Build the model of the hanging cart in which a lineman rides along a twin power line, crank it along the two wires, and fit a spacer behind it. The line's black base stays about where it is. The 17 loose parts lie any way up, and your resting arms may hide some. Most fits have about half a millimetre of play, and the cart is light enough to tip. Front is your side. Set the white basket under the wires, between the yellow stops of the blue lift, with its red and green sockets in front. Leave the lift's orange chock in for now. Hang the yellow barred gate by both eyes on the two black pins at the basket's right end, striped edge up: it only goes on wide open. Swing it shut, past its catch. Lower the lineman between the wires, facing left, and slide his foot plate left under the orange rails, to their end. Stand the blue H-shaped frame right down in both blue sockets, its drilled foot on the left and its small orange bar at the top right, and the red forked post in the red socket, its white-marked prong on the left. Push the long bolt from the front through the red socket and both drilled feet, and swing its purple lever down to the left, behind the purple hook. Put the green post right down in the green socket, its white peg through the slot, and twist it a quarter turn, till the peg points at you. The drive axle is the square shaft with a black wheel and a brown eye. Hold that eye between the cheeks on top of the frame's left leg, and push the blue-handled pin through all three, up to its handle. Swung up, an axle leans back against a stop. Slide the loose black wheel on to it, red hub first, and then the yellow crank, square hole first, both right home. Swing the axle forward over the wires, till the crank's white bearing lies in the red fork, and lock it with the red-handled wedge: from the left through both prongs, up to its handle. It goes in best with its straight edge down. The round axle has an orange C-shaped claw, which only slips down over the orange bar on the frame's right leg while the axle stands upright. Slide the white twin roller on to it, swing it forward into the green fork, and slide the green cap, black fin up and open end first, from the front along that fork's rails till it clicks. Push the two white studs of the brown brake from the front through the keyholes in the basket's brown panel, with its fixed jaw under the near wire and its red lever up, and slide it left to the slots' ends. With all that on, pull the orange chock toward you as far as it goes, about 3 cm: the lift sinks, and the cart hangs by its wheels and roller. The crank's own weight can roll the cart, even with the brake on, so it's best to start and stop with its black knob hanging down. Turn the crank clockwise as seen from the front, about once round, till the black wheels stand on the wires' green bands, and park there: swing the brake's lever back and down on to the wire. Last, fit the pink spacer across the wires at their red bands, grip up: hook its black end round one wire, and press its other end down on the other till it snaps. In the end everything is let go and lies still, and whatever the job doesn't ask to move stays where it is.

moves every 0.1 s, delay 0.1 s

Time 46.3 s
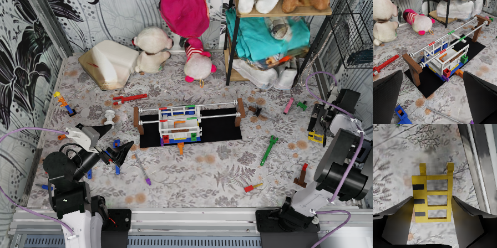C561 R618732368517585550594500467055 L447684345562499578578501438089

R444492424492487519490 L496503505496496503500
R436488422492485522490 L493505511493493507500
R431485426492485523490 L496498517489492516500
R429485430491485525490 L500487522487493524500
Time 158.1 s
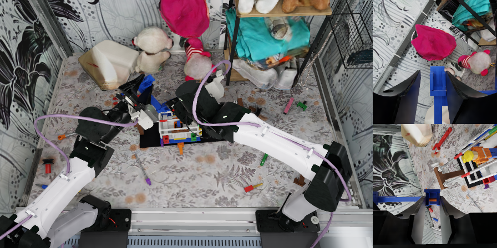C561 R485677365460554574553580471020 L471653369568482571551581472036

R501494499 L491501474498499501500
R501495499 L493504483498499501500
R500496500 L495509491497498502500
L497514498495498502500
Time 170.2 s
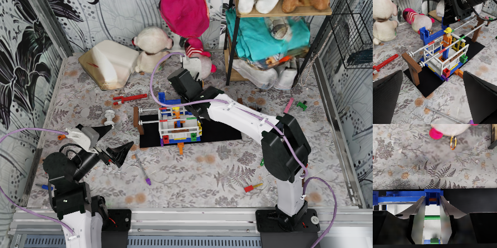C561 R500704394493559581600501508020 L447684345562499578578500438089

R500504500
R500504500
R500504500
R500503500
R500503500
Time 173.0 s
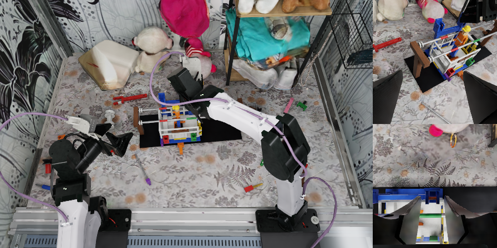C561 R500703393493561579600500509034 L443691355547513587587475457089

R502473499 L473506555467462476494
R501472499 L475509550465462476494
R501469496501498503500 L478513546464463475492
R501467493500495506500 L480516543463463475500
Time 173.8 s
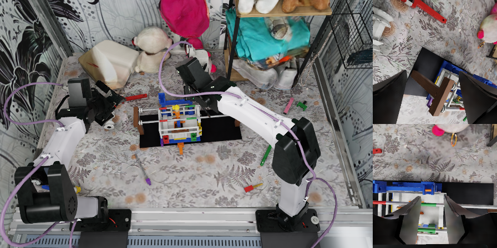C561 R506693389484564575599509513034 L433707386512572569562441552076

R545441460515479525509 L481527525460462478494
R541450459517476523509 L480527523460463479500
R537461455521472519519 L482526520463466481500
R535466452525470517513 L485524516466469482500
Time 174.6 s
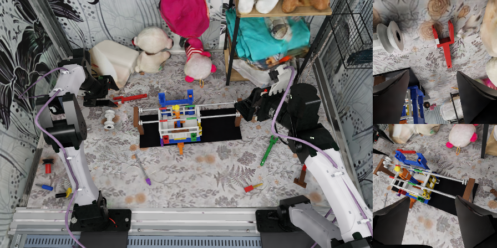C561 R543675363442525578581532550068 L422728407516597518500482598070

R507518442538472494516 L496504504485487490500
R505525450532476491508 L496503504487489491500
R502521468523485492508 L496501504490491493500
R504521482514492493500 L495500504492492494500
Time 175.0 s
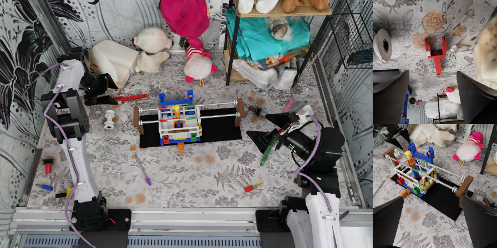C561 R551681348430502572571510569086 L420732412522597510488493599070

R500513490508495496500 L497497501494494496500
R498507494506496497500 L498495499495495496500
R497505496504497498500 L499493496496497497500
R497506497503497498500 L499492495497497498500
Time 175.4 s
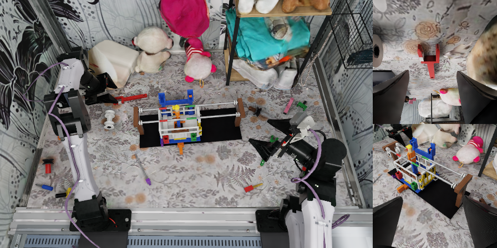C561 R552684346428499570570503572089 L419734414524597508483497598070

R497507497502497498500 L499492495497498498500
R497507497502497498500 L499492495497498498500
R498505497 L499492495497498498500
R498503498 L499493495498498498500
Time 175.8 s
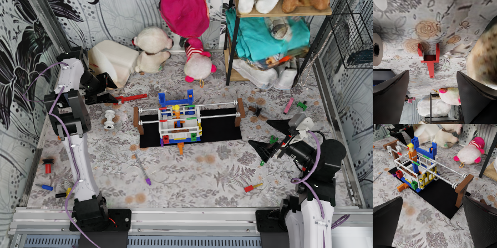C561 R551685345427499568568501573089 L419734414525597507482497598070

L499494495
L500496496
L501497497
L501497499
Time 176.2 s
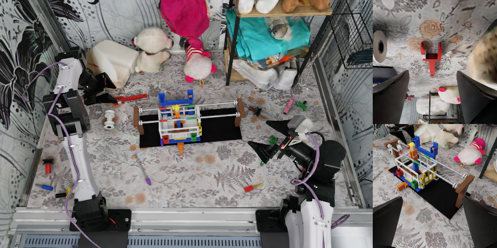C561 R551685345426499568568500574089 L419733413526596506481500598070

L501497500
L501497500
L501497501
L500497501
L500497501
L500498501
L500498501
L500498501
L500498501
L500498501
L501502503502500501492
L502506506503500501492
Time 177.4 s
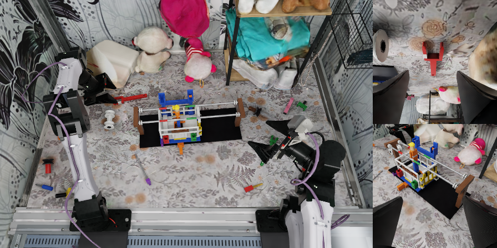C561 R551685345426499568568500574089 L419733413526596505480500598069

L504515507503500501483
L506520507503500501487
L507521504501500501491
L507521502
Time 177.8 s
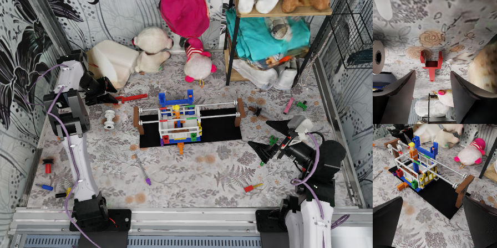C561 R551685345426499568568500574089 L419738413526596506480500598051

L507515502500500500500
L507513500
L505507501
L504507501
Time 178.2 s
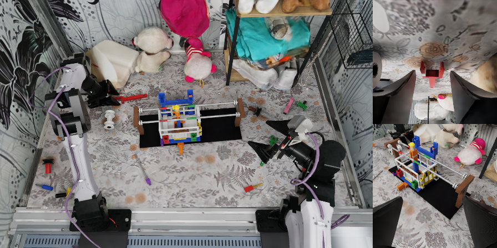C561 R551685345426499568568500574089 L420742413526596506479500598050

L505505500
L504504501
L505504500
L505504500
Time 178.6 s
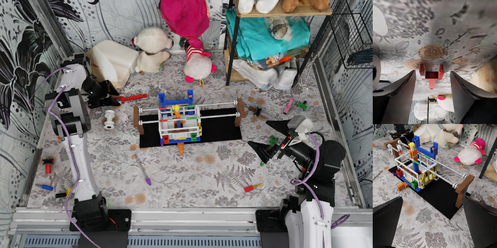C561 R551685345426499568568500574089 L420742413526596506479499598050

L504504500
L503503499
L501503499
L500503499
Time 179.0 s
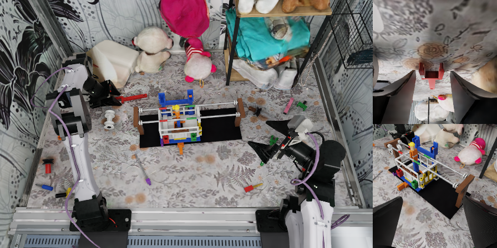C561 R551685345426499568568500574089 L421742414526596506480499598050

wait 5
L499502500
L499502500
L499502500
L499502500499500500460
L499502500499500500460
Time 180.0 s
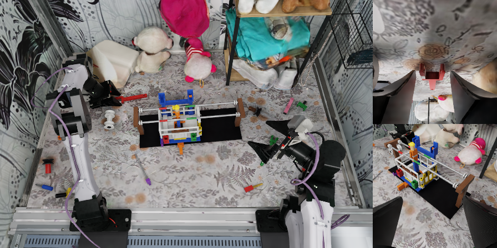C561 R551685345426499568568500574089 L421743413526596506479499598039

L500502500499500500461
L500502500499500500469
L500502500500500500469
L500502500500500500469
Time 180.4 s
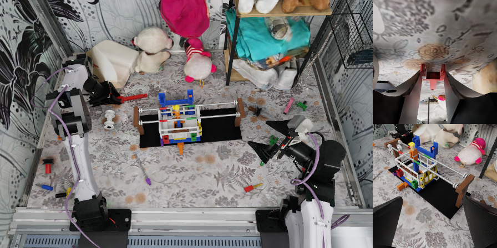C561 R551685345426499568568500574089 L421743413526596506479500598032

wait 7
L500498498499500500490
L500494496498500500490
L500483496
L501472498499500501490
L504459502503500502490
L506451505507500503490
L510442504510500504490
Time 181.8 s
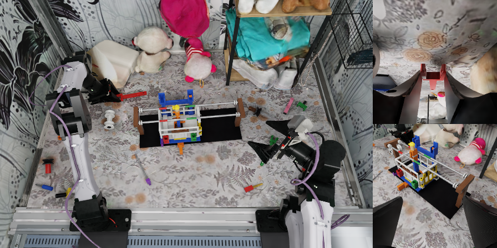C561 R551685345426499568568500574089 L421739414526596506479500598032

L513427505514500505490
L518407506519501506490
L520396503521501507490
L524394496522501507490
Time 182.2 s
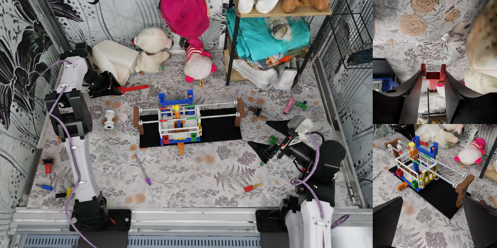C561 R551685345426499568568500574089 L425726416524596515480490598032

L526397489522501507490
L528400482522501507490
L528403477522502508490
L528406472523502508490
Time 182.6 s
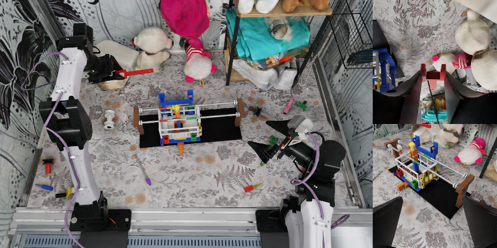C561 R551685345426499568568500574089 L436695414518592535485468593032

L527409468524502508490
L526414460524502509490
L525415458526502509490
L522417454528502509490
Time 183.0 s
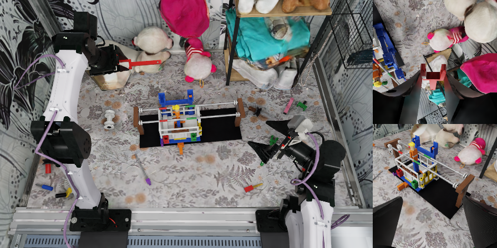C561 R551685345426499568568500574089 L445675404515586549492452587032

L520419452529502509490
L516423449531502510490
L514425447533502510490
L509429443536502511490
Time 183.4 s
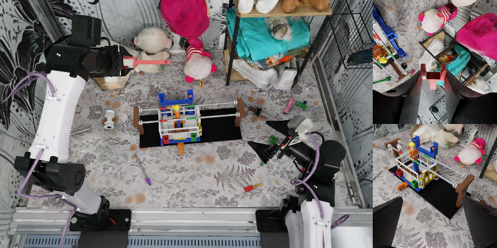C561 R551685345426499568568500574089 L454655388513574566501433574032

L506429440539502511490
L498439436542502514490
L492446434544502517490
L486470442543502521490
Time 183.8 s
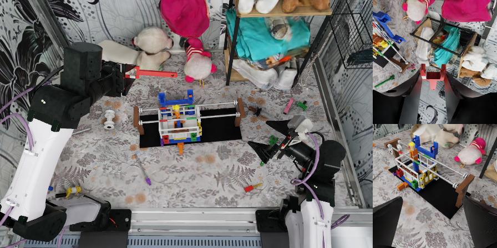C561 R551685345426499568568500574089 L461641366514552584516415550032

L483485453541500523490
L490513474535498530490
L498532490530497536490
L509546506523496543490
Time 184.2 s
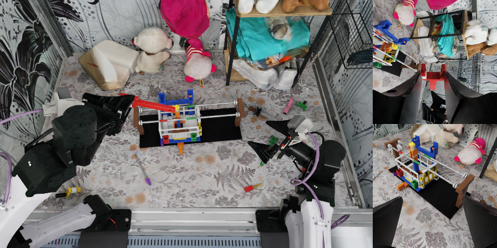C561 R551685345426499568568500574089 L461645347517526595542411517032

L515557514517495548490
L519553520513497549490
L522553524509499550490
L517548528505498546490
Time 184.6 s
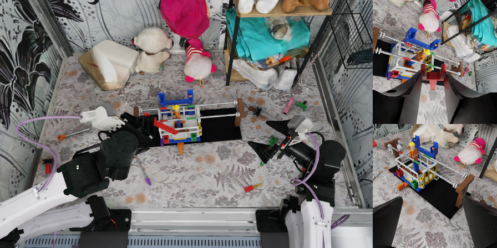C561 R551685345426499568568500574089 L470669349510523597581442505032

L512543528502498542490
L506533526501497533490
L500522524501497525490
L497512522502495517490
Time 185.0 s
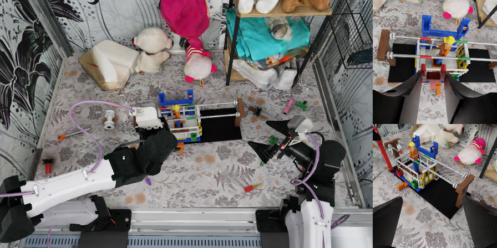C561 R551685345426499568568500574089 L477690356501530595599485503032

L495506519503495512490
L496497515504496506490
L496490512505496502490
L495485509506496499490
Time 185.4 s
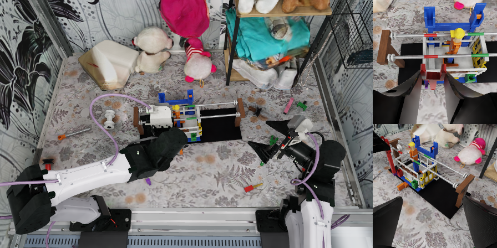C561 R551685345426499568568500574089 L477697360496533594600502504032

L496484508506496498490
L496484507506496498490
L495484507506496498490
L495484506506496498490
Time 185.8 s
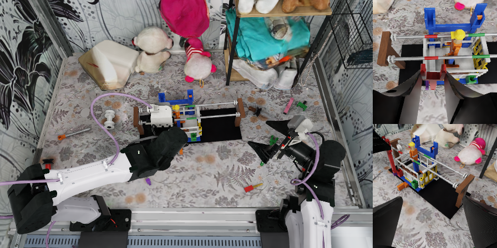C561 R551685345426499568568500574089 L477697360496533594600502504032

L495484506506496498490
L495485505505496498490
L496488504504497498490
L498490502503498498490
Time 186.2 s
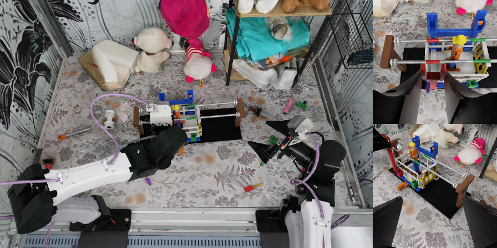C561 R551685345426499568568500574089 L476696361493530595600502506032

L500492501502499498490
L501494500
L501495500
L501497499
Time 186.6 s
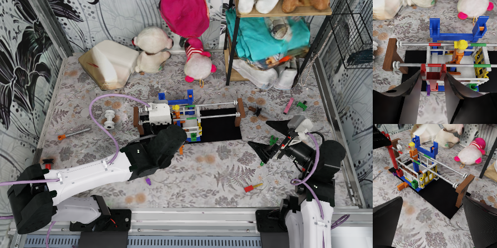C561 R551685345426499568568500574089 L476694362492528596600501508032

hold
hold
L501502499
L501502499
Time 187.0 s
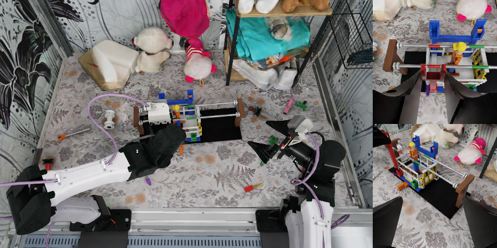C561 R551685345426499568568500574089 L476693362492528596600500508032

L501502499
L501502499
L501502499
L500502499
L500503499
L501503501500501499490
L502504503
L502508504
L502512505501501498490
L501516504500500500490
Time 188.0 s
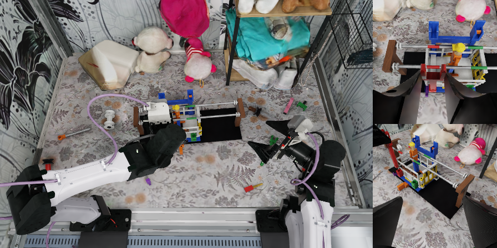C561 R551685345426499568568500574089 L476692362493527596600499508032

L499520503
L498520502498501503490
L497518501498501503490
L497516501498501503490
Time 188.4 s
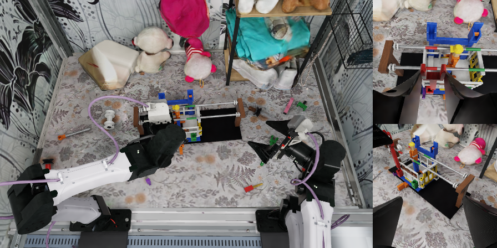C561 R551685345426499568568500574089 L477693363493526596600497508032

L498514501498501503490
L498514501498501503490
L497515501498501503490
L498514501498501503490
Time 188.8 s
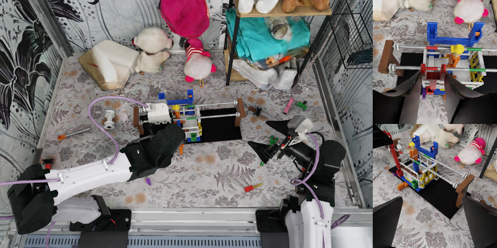C561 R551685345426499568568500574089 L476694363493526596600497508032

L500510500498501502490
L502504500
hold
hold
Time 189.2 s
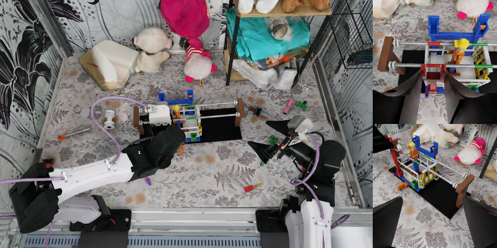C561 R551685345426499568568500574089 L476697363493528596600500508032

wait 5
L500501500
L500502500
L500504500
L500505500
L500506500
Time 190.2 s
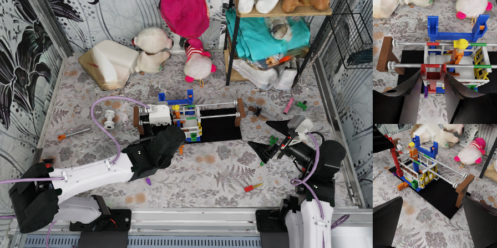C561 R551685345426499568568500574089 L476697363493527596600499507032

L499507500
L499507499
L499508499
L498508499
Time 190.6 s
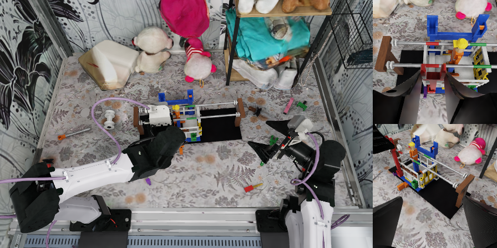C561 R551685345426499568568500574089 L476698364493527596600498507032

L498509499
L498509499
L498509499
L498509498
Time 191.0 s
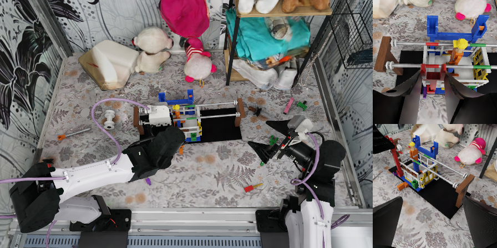C561 R551685345426499568568500574089 L477698364493526596600498507032

L498509498
L498509498
L498508498
L499508498498500502490
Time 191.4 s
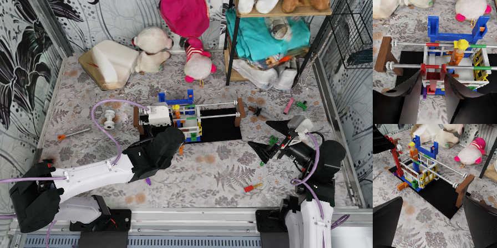C561 R551685345426499568568500574089 L476698364493525596600497508032

L499508498498501502490
L499508498498501502490
L499508498498501502490
L499508498497501503490
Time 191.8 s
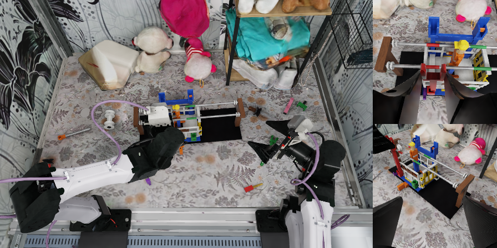C561 R551685345426499568568500574089 L476698364492525597600497509032

L500508498497501503490
L500508498497501503490
L500508498497501503490
L499507498497501503490
L499506498497501503490
L499504498497501504490
L499502498497501504490
L499499498497501504490
L499497498497501504490
L499495498497501503490
L499492498497501503490
L499492498497501503490
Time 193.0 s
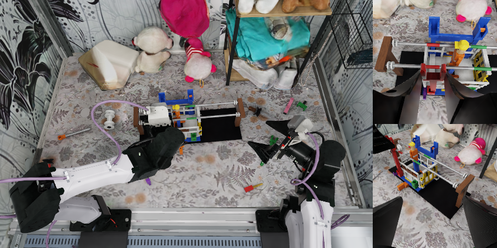C561 R551685345426499568568500574089 L476698364492525596600497509032

L500491498498501503490
L500491499499501502490
L500491499
L500491499
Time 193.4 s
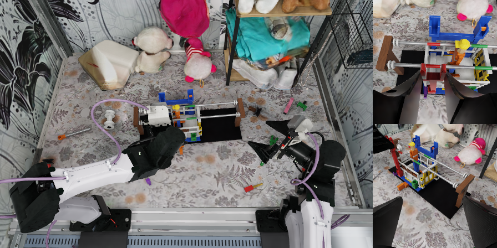C561 R551685345426499568568500574089 L476698364492526596600497509032

L500491499
L500491499
L500491499
L500492500
L501492500
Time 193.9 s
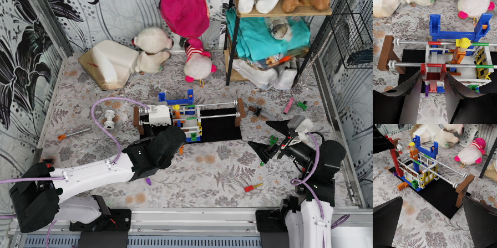C561 R551685345426499568568500574089 L476698363492528596600500508032

L501492501
L501492501
L501492501
L502492502502500497490
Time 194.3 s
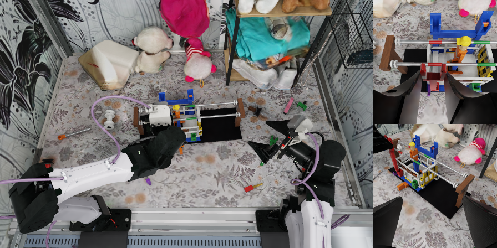C561 R551685345426499568568500574089 L475698363492529595600502508032

L503493502502500497490
L503493502502500497490
L503494502502500497490
L502495502502500497490
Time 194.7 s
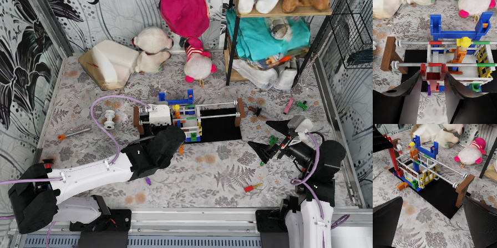C561 R551685345426499568568500574089 L475697363492528596600502507032

L502496502
L501498501
hold
hold
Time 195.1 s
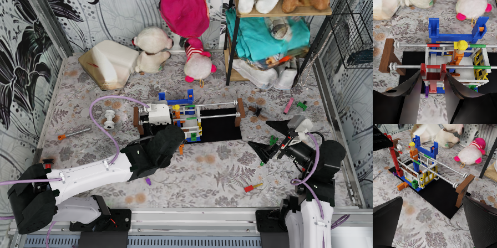C561 R551685345426499568568500574089 L476696363493527596600500507032

hold
L499502500
L499502500
L499502500
L499502499
L499502500
L499502500
L499502500
L500502500501500501490
L499504500
L499505500
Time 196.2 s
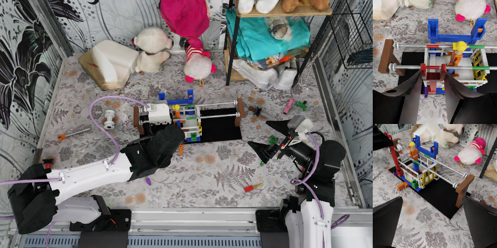C561 R551685345426499568568500574089 L476695363493526596600499507032

L498508499
L497509499501499502490
L497508499
L498507499
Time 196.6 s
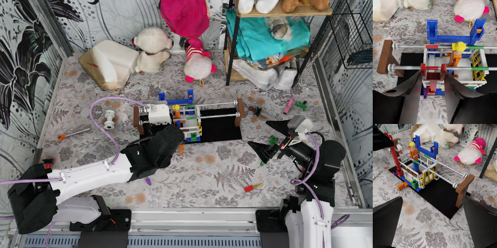C561 R551685345426499568568500574089 L476695364494525597600498507032

L498506499
L498506499
L497506499
L497505499
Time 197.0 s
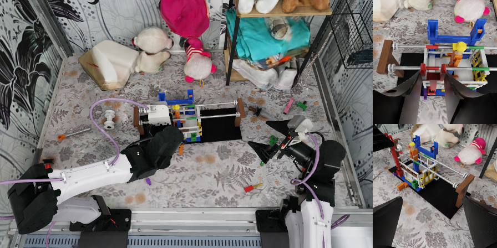C561 R551685345426499568568500574089 L476696364494525597600498507032

L499504500
L499503500
L500502500
hold
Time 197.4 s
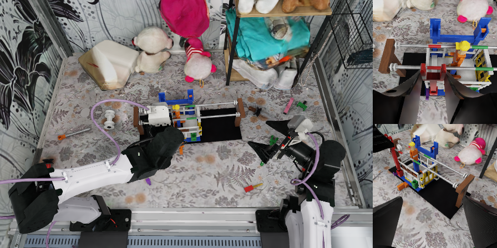C561 R551685345426499568568500574089 L475697364492525597600500508032

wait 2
L501501500
hold
L501502499
L502503499
L501504499
L501505499
L502505499
L502504499
